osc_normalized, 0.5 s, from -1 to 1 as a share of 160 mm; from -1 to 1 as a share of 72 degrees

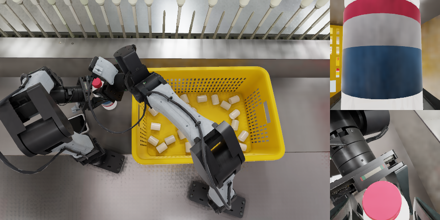R 217 276 198, -12 84 -52, 99 10 -6, 62. L 223 279 118, 54 -68 -49, 78 62 -1, 60. Camera -1 -7 830, 31 7 -95, 32 -95 3

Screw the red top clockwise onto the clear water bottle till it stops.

[0.006, 0.006, 0.000, 0.000, 0.008, 0.221, -0.26, 0.000, 0.000, 0.000, 0.000, 0.000, 0.000, 0.01]
